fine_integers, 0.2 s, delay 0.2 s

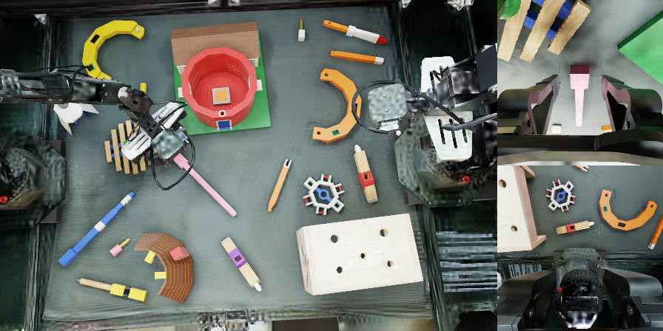R 1 -320 273, 0 0 -100, 100 0 0, 42. L 44 122 25, -36 -34 -87, 68 -73 1, 46. Camera -191 -26 901, 23 -2 -97, -5 -100 0
52,-31994,27290,-22202,-22212,-68,4188,4448,12188,2520,26629,10513,-7026,4577

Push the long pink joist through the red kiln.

52,-32012,27268,-22215,-22218,-43,4092,4156,11999,1744,26667,10525,-7006,4714
